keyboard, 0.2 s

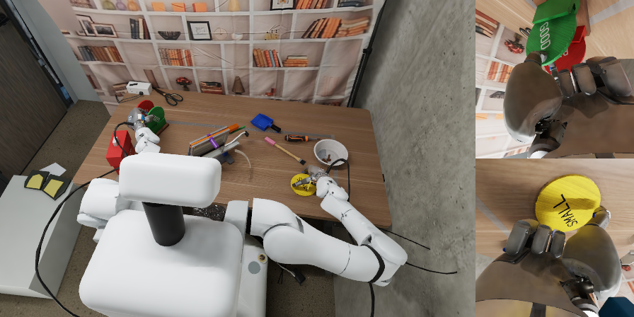R 295 1092 707, -30 95 4, -61 -16 -78, 90, tips -77 -115 230, -75 -222 230, -31 -148 132, -10 -150 128, 9 -157 121. L -447 974 1033, 26 71 66, -91 -4 40, 4, tips -52 163 212, -54 177 214, -28 156 122, -8 158 118, 12 163 109. Camera 1106, 0 79 61, 100 0 0

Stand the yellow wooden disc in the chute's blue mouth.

R> a2 s18 z2 L> r1 z25 thumb -1 -2 1 index -1 3 1
